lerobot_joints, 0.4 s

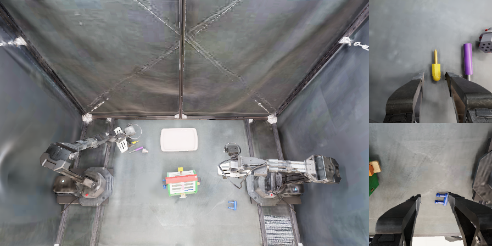R joints -7 -24 36 0 77 82, 27 -245 167, 0 0 -100, 0 -100 0, 37. L joints 70 -1 56 -58 23 96, 257 293 17, 21 -46 -86, -91 -42 1, 30. Camera -208 8 1243, 44 -2 -90, 0 -100 3
{"right_j1.pos": -7.0, "right_j2.pos": -24.4, "right_j3.pos": 36.2, "right_j4.pos": 0.0, "right_j5.pos": 76.9, "right_j6.pos": 82.1, "right_grip.pos": 60, "left_j1.pos": 69.5, "left_j2.pos": -1.2, "left_j3.pos": 56.0, "left_j4.pos": -58.4, "left_j5.pos": 22.7, "left_j6.pos": 95.9, "left_grip.pos": 49}

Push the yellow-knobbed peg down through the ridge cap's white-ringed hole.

{"right_j1.pos": -6.9, "right_j2.pos": -24.4, "right_j3.pos": 36.2, "right_j4.pos": 0.0, "right_j5.pos": 76.9, "right_j6.pos": 82.1, "right_grip.pos": 61, "left_j1.pos": 68.7, "left_j2.pos": -0.9, "left_j3.pos": 55.8, "left_j4.pos": -59.6, "left_j5.pos": 22.4, "left_j6.pos": 97.0, "left_grip.pos": 48}
